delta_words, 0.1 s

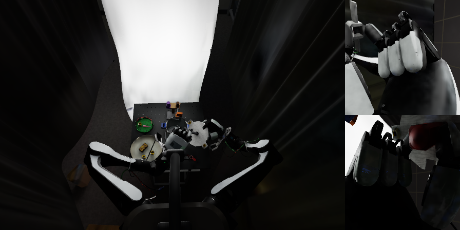R 158 948 491, -77 -52 -37, 43 -1 -90, 26, tips 40 97 68, 43 48 76, 23 76 1, 39 72 -12, 53 71 -25. L 84 867 457, 77 42 48, 39 -91 18, 19, tips 34 -95 75, 36 -53 81, 15 -76 10, 30 -76 -4, 44 -76 -15. Camera 1157, 1 84 54, 100 -1 0

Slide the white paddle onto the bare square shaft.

R up 1 near 1 tipaway 0 close 26t500500500i500500500 L left 1 down 3 away 1 tipnear 1 tipleft 1 close 19t500500500m500500500
